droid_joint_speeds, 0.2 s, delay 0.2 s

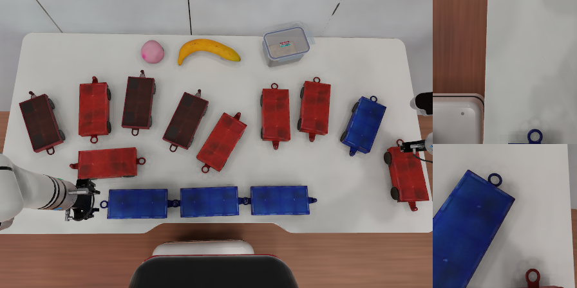R joints 26 58 -134 -68 -109 -54 187, 336 -538 103, 19 -25 -95, 4 -96 26, 34. L joints -38 -57 149 118 109 59 24, 210 253 113, 0 -8 -100, 100 2 0, 35. Camera 149 -8 858, 25 -3 -97, -2 -100 3

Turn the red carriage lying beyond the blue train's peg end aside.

[0.14, 0.48, 0.01, 0.89, 0.12, 0.24, -0.54, 0.46, -0.65, -0.88, -0.02, -0.17, 0.11, 0.46, -0.82, 0.45]
